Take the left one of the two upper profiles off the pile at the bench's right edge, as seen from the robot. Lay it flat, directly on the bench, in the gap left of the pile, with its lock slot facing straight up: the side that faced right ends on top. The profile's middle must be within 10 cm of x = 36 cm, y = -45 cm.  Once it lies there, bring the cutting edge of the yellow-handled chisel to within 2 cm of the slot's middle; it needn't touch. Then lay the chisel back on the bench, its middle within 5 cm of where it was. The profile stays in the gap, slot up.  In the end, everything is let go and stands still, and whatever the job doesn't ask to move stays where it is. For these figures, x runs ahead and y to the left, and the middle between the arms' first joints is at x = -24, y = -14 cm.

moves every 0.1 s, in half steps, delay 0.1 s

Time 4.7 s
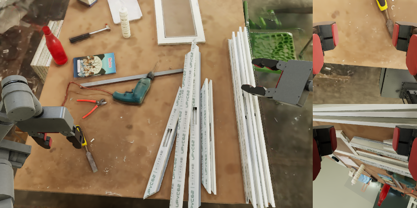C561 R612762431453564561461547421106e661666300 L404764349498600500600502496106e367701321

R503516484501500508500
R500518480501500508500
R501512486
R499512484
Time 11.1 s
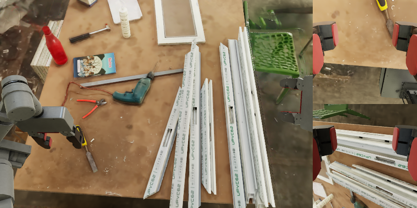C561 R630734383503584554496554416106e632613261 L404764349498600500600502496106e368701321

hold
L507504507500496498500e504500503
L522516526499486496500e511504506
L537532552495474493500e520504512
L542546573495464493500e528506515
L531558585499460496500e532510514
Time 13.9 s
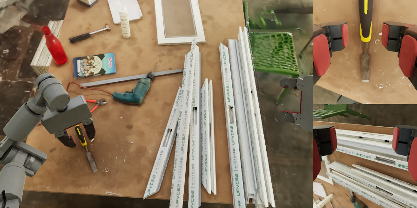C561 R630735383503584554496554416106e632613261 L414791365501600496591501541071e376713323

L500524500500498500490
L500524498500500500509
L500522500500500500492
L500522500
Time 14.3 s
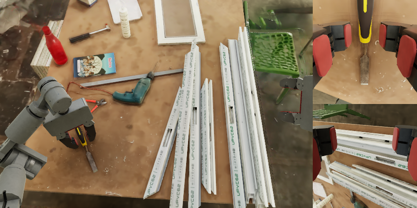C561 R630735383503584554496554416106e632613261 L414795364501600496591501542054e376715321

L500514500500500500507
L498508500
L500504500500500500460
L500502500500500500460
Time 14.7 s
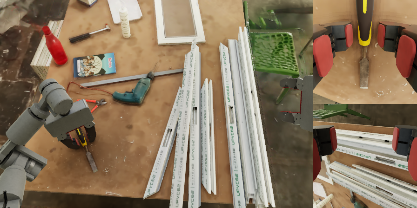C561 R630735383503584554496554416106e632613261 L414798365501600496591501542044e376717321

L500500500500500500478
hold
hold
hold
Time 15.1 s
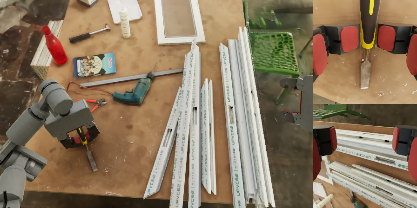C561 R630735383503584554496554416106e632613261 L414798365501600496591501542003e376717321

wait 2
L507480507503502496498
L514458513507504495498
L531438532518510491498
L544424549525516486498
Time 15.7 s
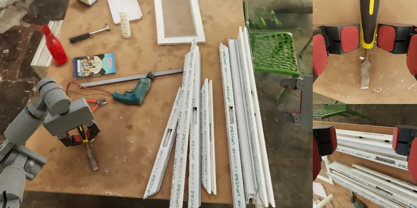C561 R630735383503584554496554416106e632613261 L417793366504600500592497540003e375715321

L551422554527516485498
L553426556529516485498
L553432556529516485498
L553434556529516485498
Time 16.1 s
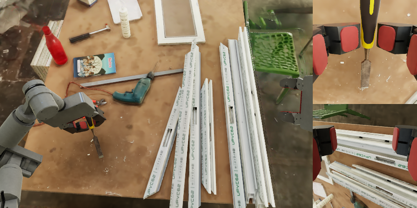C561 R630735383503584554496554416106e632613261 L428777378516597520594479526003e372713320

L553434556529518485498
L553436556529518485498
L553436556530516483498
L553436556530516483498
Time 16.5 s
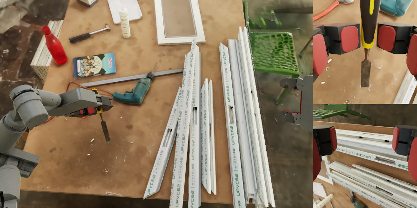C561 R630735383503584554496554416106e632613261 L439762391531587538593464507003e370714318

L553438556529516485498
L553440556529516485498
L553438556530516483498
L553438556530518483498
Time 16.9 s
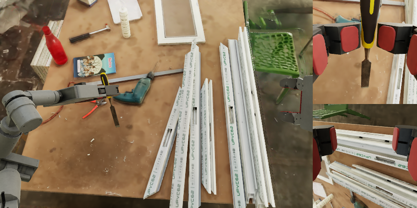C561 R630735383503584554496554416106e632613261 L451748403546573551588454486003e369719315

L555440557529518485498
L555438557530516483498
L553438556530516483498
L553440556527516485498
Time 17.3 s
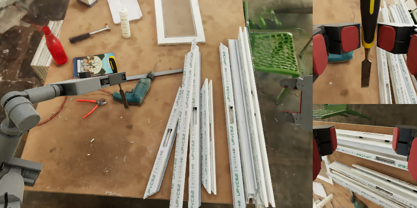C561 R630735383503584554496554416106e632613261 L462735416561554559579450464003e370725312

L555438557528516483498
L555436555530518483498
L555436555530518483498
L555436557530516483498
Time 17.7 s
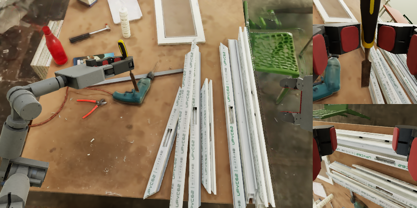C561 R630735383503584554496554416106e632613261 L473723428573534559567452444003e375729312

L543448544523512486498
L533460530516510491498
L518480515507506495498
L506490503
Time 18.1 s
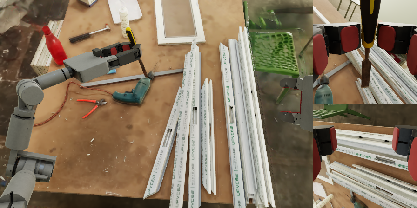C561 R630735383503584554496554416106e632613261 L481714436581519556558456431003e381729315

hold
hold
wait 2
L518508499e508506499
L572530497504506501498e530510505
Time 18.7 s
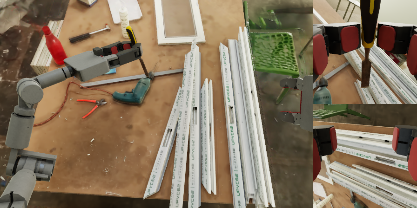C561 R630735383503584554496554416106e632613261 L482713436581518556557456431003e383728316

L643558488509516504498e558512515
L703582470513522506498e586512520
L746592446519524510498e605512517
L769592419528524513498e618508511
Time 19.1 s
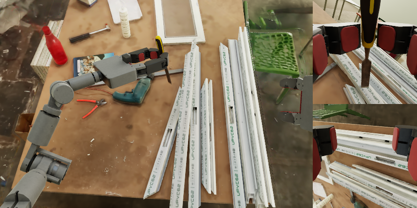C561 R630735383503584554496554416106e632613261 L516727432587517547550464421003e396730319

L772582393536526515498e625500505
L755562376540524515498e626492499
L723542372542522514498e616486491
L680522383541518512498e600482488
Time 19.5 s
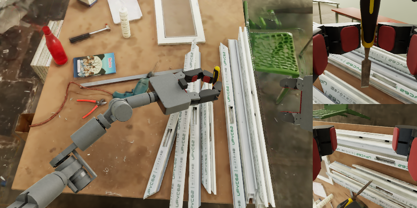C561 R630735383503584554496554416106e632613261 L572744408592517535536493407003e421730320

L631508408533514508498e574484487
L575500445521508506498e545488490
L526498480508502501498e515496497
L505498497
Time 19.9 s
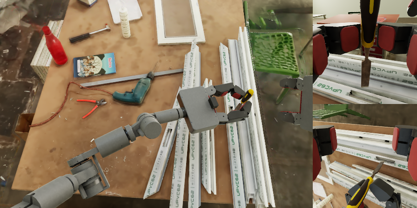C561 R630735383503584554496554416106e632613261 L596746391594515530528514405003e436727317

hold
hold
hold
hold
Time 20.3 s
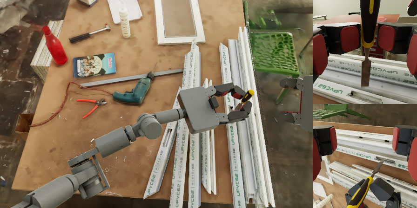C561 R630735383503584554496554416106e632613261 L596747392594515530528515405003e436727317

hold
L498504500
L498510500
L498510500498500502498
L498510500
L498510500
L498506500
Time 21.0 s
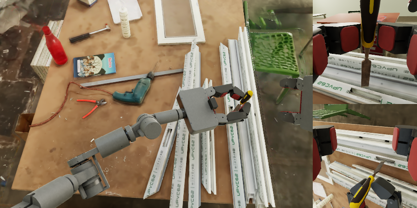C561 R630735383503584554496554416106e632613261 L595749392594516530528514405003e435727317

L500504500
L500504500
L500506500
L500506500
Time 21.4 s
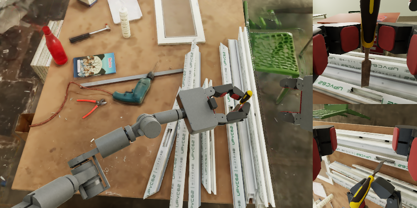C561 R630735383503584554496554416106e632613261 L595749392594516530528515405003e436728317

L500504500500498502498
L498506500
L498506500
L500504500
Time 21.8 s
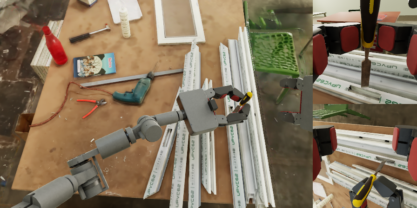C561 R630735383503584554496554416106e632613261 L595751391594517531528514405003e435728317

L500504500
L498504500
L498504500
L500504500
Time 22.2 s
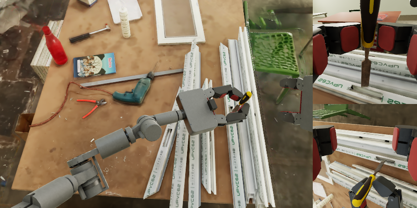C561 R630735383503584554496554416106e632613261 L595751392594517531529515405003e435728317

L500504500
L500504500
hold
hold
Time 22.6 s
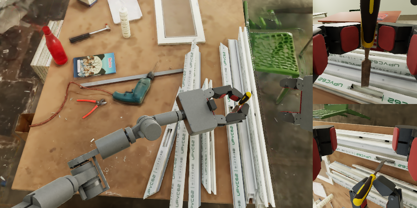C561 R630735383503584554496554416106e632613261 L594752392594517531529515405003e435728317

hold
hold
L496476499498500502498
L494452501494500501498
L480422507486500501498
